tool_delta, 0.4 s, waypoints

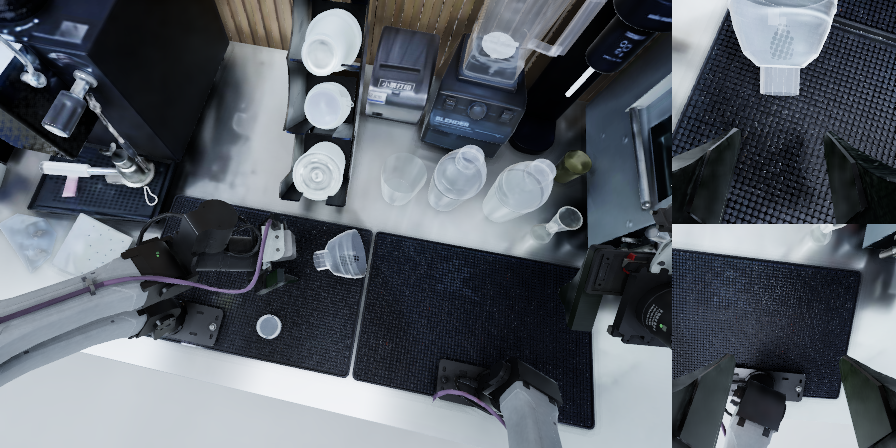R 341 462 61, 10 79 60, 99 -5 -9, 85. L -84 676 154, 86 51 9, 11 -1 -99, 68. Camera 740, 0 95 32, 100 0 0

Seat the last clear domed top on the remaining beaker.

R503490496505505504501 L500500500500500500499
